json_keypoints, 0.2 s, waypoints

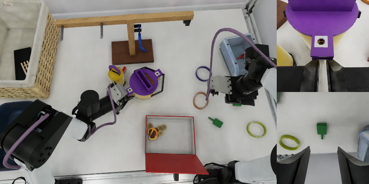R 286 -399 79, 2 -2 -100, 100 -9 2, 50. L 327 18 39, 48 -85 -23, -87 -49 1, 9. Camera 68 -4 811, 33 -1 -94, -7 -100 -1
{"right": {"points": [283.3, -397.1, 199.0, 251.0, -396.1, 78.3, 320.4, -402.5, 79.8]}, "left": {"points": [269.7, 119.9, 66.3, 314.9, 11.2, 39.0, 339.7, 25.3, 38.8]}}

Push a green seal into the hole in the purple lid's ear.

{"right": {"points": [281.2, -399.0, 195.0, 245.9, -396.8, 75.0, 316.1, -403.1, 75.0]}, "left": {"points": [268.5, 118.8, 65.9, 316.8, 12.0, 38.2, 334.2, 21.8, 38.0]}}
